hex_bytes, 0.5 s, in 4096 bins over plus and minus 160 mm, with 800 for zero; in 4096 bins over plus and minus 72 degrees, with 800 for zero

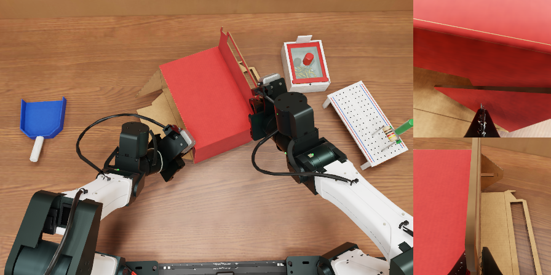R 110 736 345, -36 55 76, 92 6 39, 3. L -50 852 268, 68 60 43, 55 -1 -84, 0. Camera 910, 0 94 33, 100 0 0

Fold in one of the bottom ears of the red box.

803801803800800800FFF7BE7225A77767D587FFFF
